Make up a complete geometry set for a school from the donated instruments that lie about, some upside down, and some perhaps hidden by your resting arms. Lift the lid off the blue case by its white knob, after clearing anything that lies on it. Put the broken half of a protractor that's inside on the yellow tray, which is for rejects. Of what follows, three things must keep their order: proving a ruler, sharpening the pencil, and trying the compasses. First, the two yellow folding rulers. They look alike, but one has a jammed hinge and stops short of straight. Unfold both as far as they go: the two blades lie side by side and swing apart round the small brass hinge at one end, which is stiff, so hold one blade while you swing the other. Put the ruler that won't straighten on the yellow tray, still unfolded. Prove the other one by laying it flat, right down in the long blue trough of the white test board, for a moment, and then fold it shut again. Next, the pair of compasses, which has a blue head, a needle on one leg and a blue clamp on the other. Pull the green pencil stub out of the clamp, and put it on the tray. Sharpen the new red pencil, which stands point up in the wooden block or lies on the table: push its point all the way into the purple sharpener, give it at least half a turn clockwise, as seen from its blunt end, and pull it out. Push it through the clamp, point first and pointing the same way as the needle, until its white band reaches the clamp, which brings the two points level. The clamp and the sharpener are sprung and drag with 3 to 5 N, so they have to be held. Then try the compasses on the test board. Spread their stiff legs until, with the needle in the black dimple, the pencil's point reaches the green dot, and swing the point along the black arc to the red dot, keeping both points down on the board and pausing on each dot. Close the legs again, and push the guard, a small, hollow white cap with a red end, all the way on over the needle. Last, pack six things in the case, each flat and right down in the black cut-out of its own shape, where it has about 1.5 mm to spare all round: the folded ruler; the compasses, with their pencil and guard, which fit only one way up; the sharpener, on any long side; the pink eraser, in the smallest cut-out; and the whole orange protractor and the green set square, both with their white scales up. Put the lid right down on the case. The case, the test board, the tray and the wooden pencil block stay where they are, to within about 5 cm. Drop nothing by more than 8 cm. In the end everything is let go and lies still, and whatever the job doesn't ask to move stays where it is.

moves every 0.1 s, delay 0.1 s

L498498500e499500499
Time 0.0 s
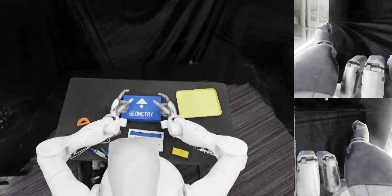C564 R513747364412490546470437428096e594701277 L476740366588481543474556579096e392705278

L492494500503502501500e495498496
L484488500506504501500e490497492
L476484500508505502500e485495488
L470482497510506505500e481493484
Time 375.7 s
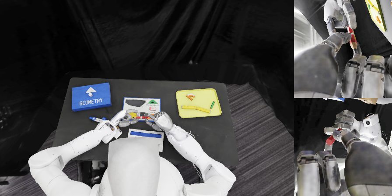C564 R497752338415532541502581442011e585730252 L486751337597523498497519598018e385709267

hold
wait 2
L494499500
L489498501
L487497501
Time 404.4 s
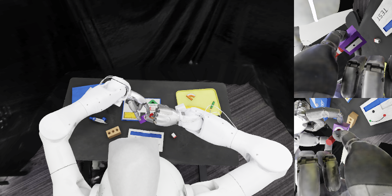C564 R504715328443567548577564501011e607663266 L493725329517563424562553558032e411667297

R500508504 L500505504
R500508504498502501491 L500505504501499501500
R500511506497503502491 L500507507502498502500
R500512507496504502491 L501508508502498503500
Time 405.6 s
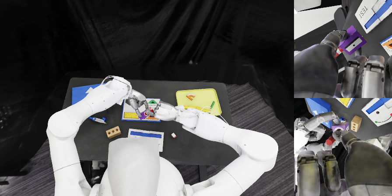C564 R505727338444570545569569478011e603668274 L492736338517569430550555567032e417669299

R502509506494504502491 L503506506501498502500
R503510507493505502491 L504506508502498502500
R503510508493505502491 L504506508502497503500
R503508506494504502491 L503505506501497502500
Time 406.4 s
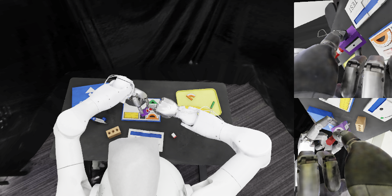C564 R508733345446575539558566453011e601670277 L495741345517574435539556573032e423669301

R505505506488509502491 L506501507503497504500
R503503505487509503491 L504499505503497503500
R501501502487509502491 L502497503504497503500
R496500500488510502491 L497496501505498504500
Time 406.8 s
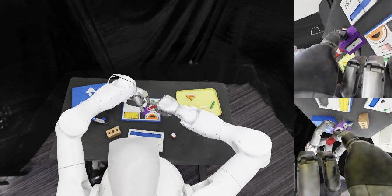C564 R510735348449580532548557434011e600670277 L496742347515578439532554577032e424667301

R492500498488511503491 L493496499505499504500
R489501496491509503491e500504501 L491496497505499503500
R488501494493507503491e499505502 L489497496505499503500
R487501494493507504491 L489497496504500503500
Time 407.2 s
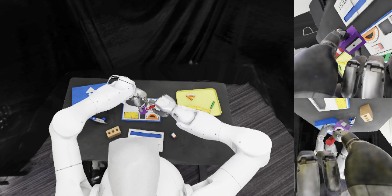C564 R506734348450583527535547419011e600670277 L492741347510583446527550582032e421663299

R491500496496504502491 L493497498503500501500
R491501495497503502491 L493498497503500501500
R487502494496504503491 L489499496503501502500
R486502494495505503491 L488498496503501502500
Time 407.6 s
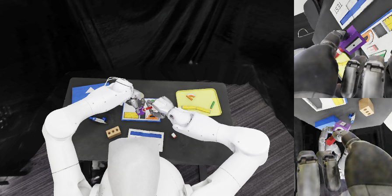C564 R502735346449582525526543413011e599671279 L488740345507586450525547585032e416660297

R486501494495505502491 L489498495504500502500
R490501495497503502491 L492498496503500501500
R490501494497503502491 L492499496503501501500
R487502494496505503491 L490499496504501502500
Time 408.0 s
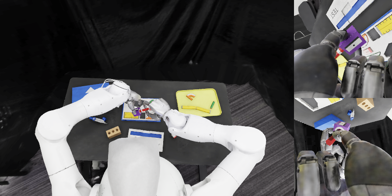C564 R498735344448582524518538409011e597672281 L483740343503589454524544587032e412657295

R486502494496504503491 L488499496504501502500
R486502493496504503491 L489499495504501502500
R488502494497504503491 L491499496503501502500
R489503495496504503491 L491500497503501501500
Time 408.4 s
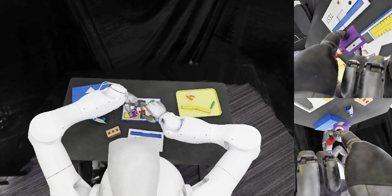C564 R492736341446581523510533406011e594674284 L477740341499591460523540589032e408655292

R487504494495505504491 L490501496504501501500
R486504493495505504491 L489501495504501502500
R487503493495505503491 L490501496504502502500
R488505494494506504491e488498510 L491502497505502502500
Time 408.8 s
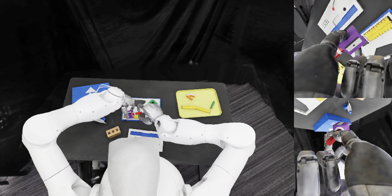C564 R488737339444580522500526403011e590675287 L472741339495594465524535591032e404653290

R488507494493507505491e472470521 L491504497506502502500
R489505495494506504491 L493503497505502501500
R494507497493507504491 L497505499505503501500
R497510497490509506491 L501508500506504501500
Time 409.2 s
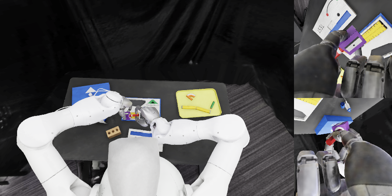C564 R484740337441578520487515402011e581667293 L468743338490596473525529592032e401652288

R502511499489509505491 L506509502506504501500
R505511501490509505491e498501501 L509509503506504501500
R503507500494505503491e496496502 L508506502503503500500
R505505500494504502491 L509505502502503499500
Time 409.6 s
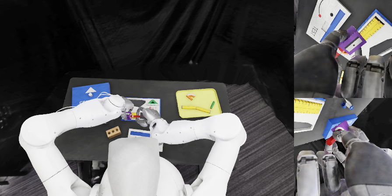C564 R485745337438577516473498404011e579668294 L469747339486597481529522593032e403653289

R508506502492507504491 L512506503504503499500
R507506502493506504491 L511506503504503499500
R508505502493505504491e501495499 L512505503503503499500
R510505502492507505491e501493499 L514504503503504499500
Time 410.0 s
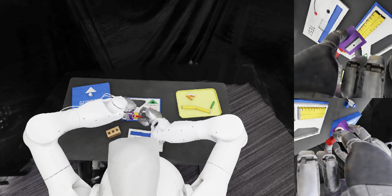C564 R489748338436576513464485408011e581670293 L473749341486598487533517593032e405655291

R508503502494506504491 L513503503503503499500
R509502501492507505491 L513502502504503499500
R511501501490509506491 L515501502506504499500
R508498499490509507491e507496495 L512497500506505500500
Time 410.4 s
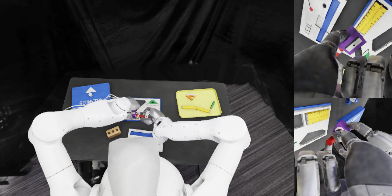C564 R493750338432573511454471416011e584669291 L478751343485599493537512592031e408656293

R505495497489508509491e505493496 L509493498506505500500
R501490496491507509491 L506490497507504499500
R498488494492507508491 L502488495508503499500
R497491496495505506491 L501490496505502499500
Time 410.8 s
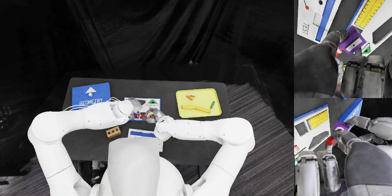C564 R495747337426566509449452429011e587668289 L480748342484599504542503591031e409654293

R496491497496504506491e500492499 L500490496504502499500
R495488495495504507491e499489499 L499488494506502499500
R494487495495504507491 L499487494507502499500
R496492497497503504491 L500492496504502499500
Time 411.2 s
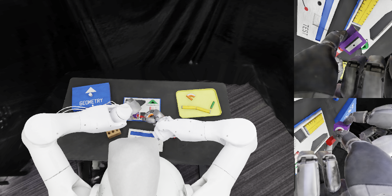C564 R494743334420560509448441438011e589666288 L479743340484598513544495590031e406651290

R496491498497502504491 L499492496504502498500
R494488496494504507491e501493498 L498489495506502497500
R494488496494505508491e500492499 L498488495507502497500
R495489499492505507491 L499490497510502495500
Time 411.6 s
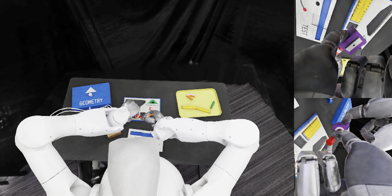C564 R492740332416554509450431448011e590665287 L478739339487597522546487588031e402649287

R497491501489506508491 L501493499512502492500
R501498504490506507491 L505500503510502491500
R505503507492505504491 L508506506508502491500
R505504508493504503491e496493502 L509508506507502492500
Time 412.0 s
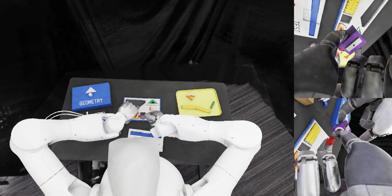C564 R492738333413548509453420464011e591666286 L478738340497593537545468583031e398652285

R505505508495503503491e495490503 L508509505505501493500
R505506508496503502491 L508508505504501494500
R505506507496503501491 L508508505504501494500
R504505506497502501491 L508508505504502495500
